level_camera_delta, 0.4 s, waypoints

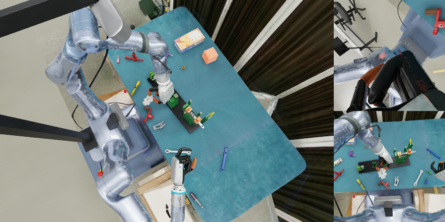R 113 758 -18, 55 65 52, -50 -24 83, 36, tips -38 91 118, -59 122 141, -43 77 79, -57 76 66, -73 78 56. L -80 778 264, -83 55 -11, 52 68 -52, 9, tips 11 98 113, 34 114 138, 30 83 80, 44 81 69, 59 84 56. Camera 1051, 0 97 24, 100 0 0

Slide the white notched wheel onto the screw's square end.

R445512558502479473528t497494506i500511502 L500500500500500500491t500500500i500500500
